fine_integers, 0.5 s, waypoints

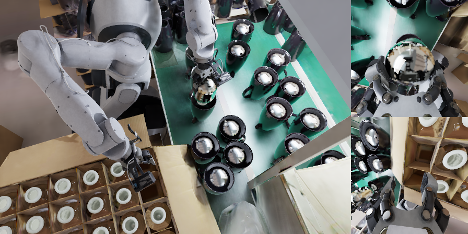R 39 -613 329, 38 -17 -91, -88 -37 -30, 68. L 315 -252 296, 15 -27 -95, -87 -49 0, 105. Camera 129 -823 1147, 4 45 -89, 100 -8 0
3883,-61290,32856,-24486,17208,-6365,6821,31467,-25235,29638,25515,-14912,4003,10547

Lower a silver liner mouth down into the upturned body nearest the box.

-2433,-65318,30782,-26046,19877,-6004,6834,31639,-25064,24871,25615,-14866,3952,6476
